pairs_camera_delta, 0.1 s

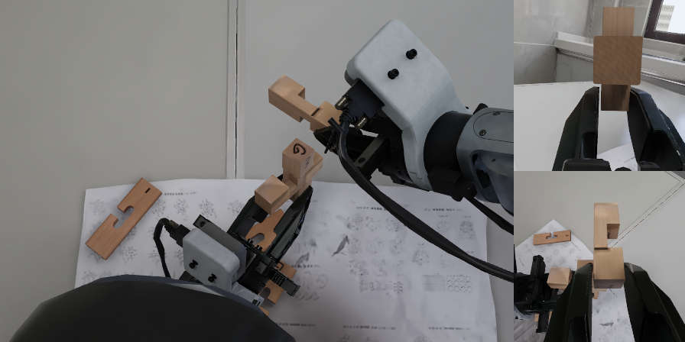R 62 -36 571, -63 -19 76, 65 -66 38, 19. L 33 17 653, 59 -81 5, 77 53 -36, 19. Camera 737, 0 -35 -94

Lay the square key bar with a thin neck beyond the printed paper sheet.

R: position x=+12 y=-34 z=+41 rotation rx=+1.7 ry=+1.8 rz=+4.8 grip=-19 | L: position x=-31 y=-4 z=+3 rotation rx=-0.2 ry=+0.4 rz=-0.2 grip=-19
